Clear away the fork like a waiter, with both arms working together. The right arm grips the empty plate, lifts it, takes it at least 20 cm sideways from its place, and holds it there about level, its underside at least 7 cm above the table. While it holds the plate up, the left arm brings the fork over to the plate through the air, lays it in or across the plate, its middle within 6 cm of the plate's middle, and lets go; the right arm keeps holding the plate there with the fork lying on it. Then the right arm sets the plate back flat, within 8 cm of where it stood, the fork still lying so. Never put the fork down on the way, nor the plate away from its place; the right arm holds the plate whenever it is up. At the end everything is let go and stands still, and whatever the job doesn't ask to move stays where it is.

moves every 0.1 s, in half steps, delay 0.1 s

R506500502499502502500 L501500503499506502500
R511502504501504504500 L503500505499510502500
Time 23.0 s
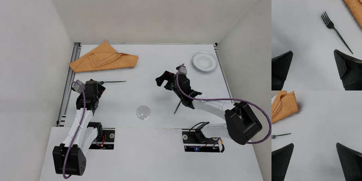C562 R539704377467539586584554508095 L431712359465565568559459569095

R529504508499508510500 L504500514500526506500
R543506510499514515500 L504500520501538509500
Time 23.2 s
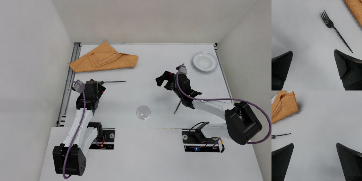C562 R539704377468539586584554507095 L432712359467565568561459568095

R555504512501516522500 L503498528504550514500
R554492514504518525500 L510500533503558516500
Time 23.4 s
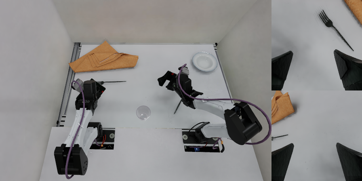C562 R543707378471541586583555502095 L431711360471565570565460564095

R553482518510518528491 L514506534503564516493
R550474521511518531491 L516506535503566518493
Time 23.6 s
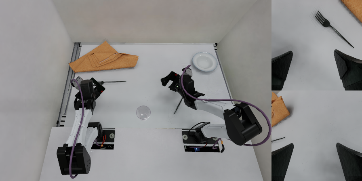C562 R548709378474542587581558497094 L431711361477564573573462556094

R548476520511516531488 L518504535505568516490
R549478518511516531494 L520500536507570517494
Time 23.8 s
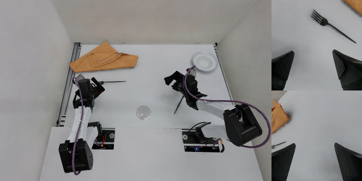C562 R553709380476540589577563492086 L431712363485564575581465547088

R549476518511516529490 L519494538510570516492
R549478518511516529493 L518488540511570516495
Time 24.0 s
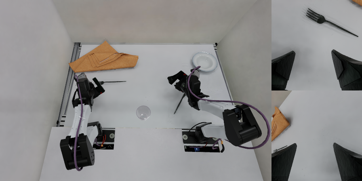C562 R558710381479539590573567488080 L432714364494566575588468536083

R549476518511516529490 L517478544516570516492
R549480518510516527494 L516474547518570516495
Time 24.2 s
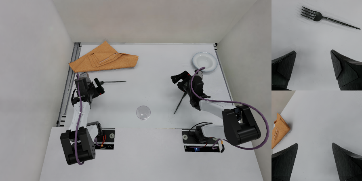C562 R563709382482537591569571484074 L433716366503567574592470524079

R549484516510516527490 L515472545520570517492
R549488516508514526494 L515476543518570516495
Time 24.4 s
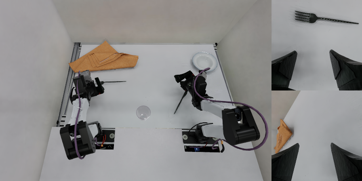C562 R567709384485535592563575481069 L434715368512567574595472510075

R551494517508514526490 L516478539516570516492
R549494516506514525494 L515482537514570515495
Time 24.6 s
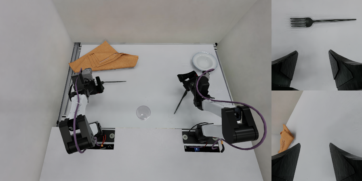C562 R572709385488534593558579479063 L434714371521566573597475495071

R549492516508514526490 L517486531512570515492
R549490516508514526494 L517492525508568513494
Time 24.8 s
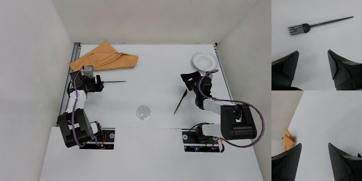C562 R576710386491534593553581475058 L434713375529565570596479480067

R549490516508516526490 L517496518507568511492
R550492514508516526494 L518498516507568511495
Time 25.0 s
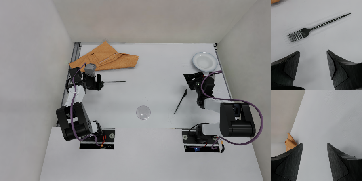C562 R581711387493534594546584473052 L435713377536566566593483466062

R549492516508516526490 L518498515505568510492
R552492515509516524494 L520500511506566508494
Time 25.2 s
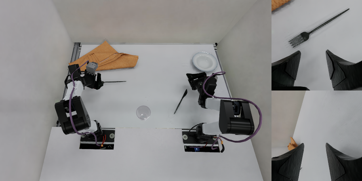C562 R585711388496534594540587471047 L435713380543567561587486453058

R553492518509516524490 L520498509504566508492
R553488518509516524494 L523500508504568508495
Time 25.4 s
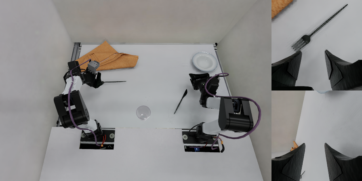C562 R590713389499534594533589468041 L435713382548568555581490442053

R554484520510516522490 L525500506502568507492
R555480525511516523494 L528500505501568504495
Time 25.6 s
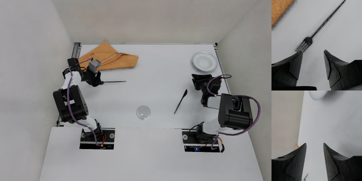C562 R594714389502535594526590465036 L434713384553570549572493431049

R556474529512516521500 L530502499499568504500
R558474530514516521500 L530502497499568504500
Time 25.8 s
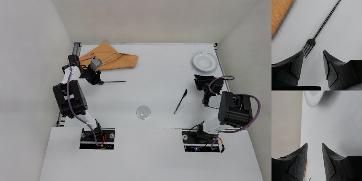C562 R599715390505536593519591464031 L434713387556572541562496422046

R556474529512516521500 L531502496497564501500
R551476525513514519500 L530500491497560501500
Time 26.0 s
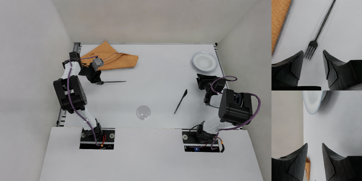C562 R603715391508536593513592463031 L435713389559574533550498413046

R539476523512510515500 L525500487496550499500
R533476521511508512500 L523500482494542498500
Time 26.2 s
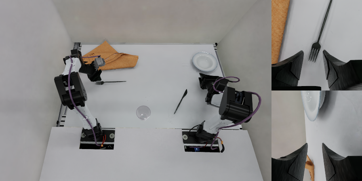C562 R607716392510536593506593463031 L436713391561575526538501407046

R529476520511508510500 L519502481494534498500
R527476520510506508500 L516502482494530500500
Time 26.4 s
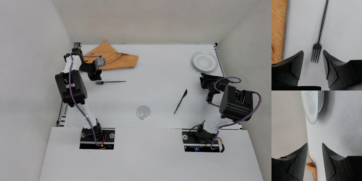C562 R609716393511536592502593463031 L437713391563575521529502404046

R526478517511506506500 L514504484494528500500
R522480516509506505500 L513504485492524499500
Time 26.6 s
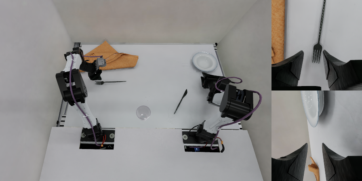C562 R611716393512536592499593463031 L437713392563576517523502403046

R522480516509506505500 L511504485492524499500
R524478516509506505500 L511506485491522501500
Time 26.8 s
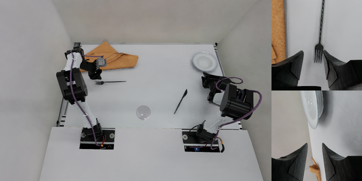C562 R612716394513537592497593463031 L437713393563576514518503402046

R522480516509504503500 L512504483492518499500
R515480511508502501500 L511504480492512499500
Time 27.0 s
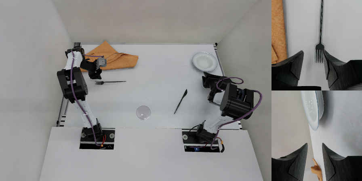C562 R613716394514536592495593464031 L438713393563577511514503401046

R507482511508500501500 L509504478491508497500
R505480510509500499500 L509504480491506497500
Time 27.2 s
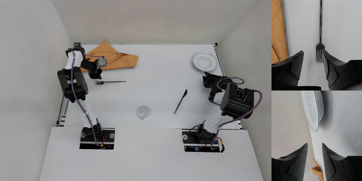C562 R614716394514537592494593464031 L438713393563577510512503401046

R505480510509500499500 L509502480491506495500
R505480510509500497500 L508502482491504495500
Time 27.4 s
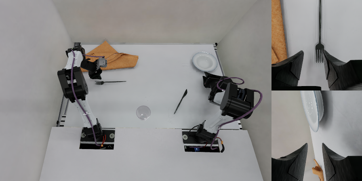C562 R614716394514537592494593464031 L438713393562578509511503401046

R505480510508500496500 L510504482491504495500
R505480510508500496500 L509504484491504495500
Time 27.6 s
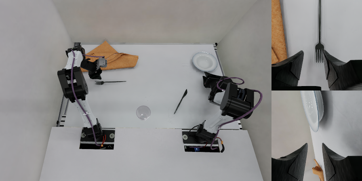C562 R614716394514537592493593464031 L438713392562578509511503401046

R505480510508500496500 L509504484491504495500
R505480510507500498500 L509504484491504495500
